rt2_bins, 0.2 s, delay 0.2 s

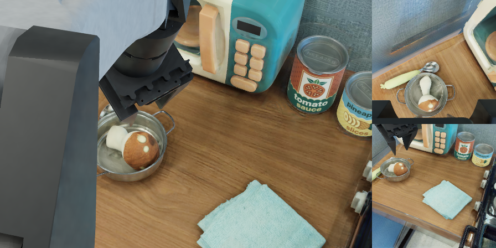R 337 109 107, 24 37 -90, 88 -47 4, 38. Camera 2 -112 624, 53 27 -81, 45 -89 0

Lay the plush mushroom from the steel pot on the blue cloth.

0 128 131 124 126 131 136 119
